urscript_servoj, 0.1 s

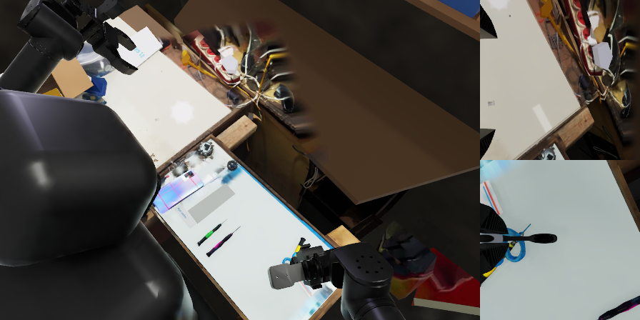R joints -83 -60 119 -109 19 -9 47, 326 -205 59, -4 21 -98, 47 87 17, 10. L joints 17 49 39 -111 -7 55 -80, 368 545 230, 48 -26 -84, -49 -87 0, 94. Camera 96 -232 970, 33 36 -87, 74 -67 0
servoj([-1.4482, -1.0534, 2.0834, -1.9064, 0.3326, -0.1596, 0.8167]) # right
rq_move(229) # right
servoj([0.2919, 0.8522, 0.6890, -1.9352, -0.1287, 0.9611, -1.4013]) # left
rq_move(0) # left

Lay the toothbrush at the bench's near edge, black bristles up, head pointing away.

servoj([-1.4630, -1.0722, 2.0777, -1.9499, 0.3166, -0.1227, 0.8463]) # right
rq_move(255) # right
